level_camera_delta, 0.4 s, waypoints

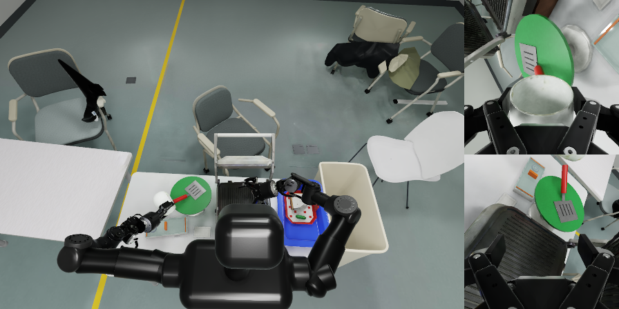R 76 1109 494, -78 62 4, -35 -50 79, 86. L -274 1183 459, 41 62 67, -50 77 -40, 74. Camera 1423, 2 84 55, 100 -2 0

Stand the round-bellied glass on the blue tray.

R500500500500500500501 L559455509498506470459
